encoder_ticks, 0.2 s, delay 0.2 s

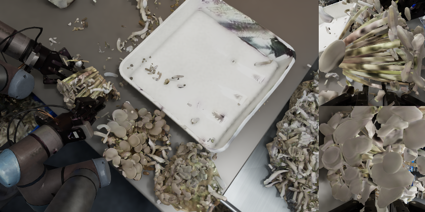R joints 150 -50 114 -204 -134 113, 370 237 96, 88 13 -47, 44 20 88, 21. L joints 111 -76 144 -167 -137 -72, 374 386 50, 36 -63 -68, -92 -14 -36, 22. Camera 328 -80 808, 22 25 -94, 72 -69 -1
3754,1481,3346,-275,527,3338,21,3311,1186,3684,152,493,1228,22

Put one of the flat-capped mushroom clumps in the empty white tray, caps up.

3755,1444,3348,-242,528,3338,21,3312,1135,3675,214,491,1230,21
